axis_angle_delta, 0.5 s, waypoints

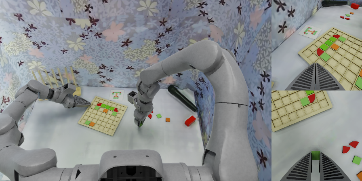R 445 -50 53, 7 6 -100, 71 -71 0, 21. L 601 259 24, 25 -67 -70, -94 -35 0, 0. Camera -136 0 998, 66 -2 -75, -2 -100 2

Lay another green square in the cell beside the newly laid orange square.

right position: 0.8 19.5 -0.8; rotation: 0.09 -0.05 0.99 18.7; gripper: 1.9
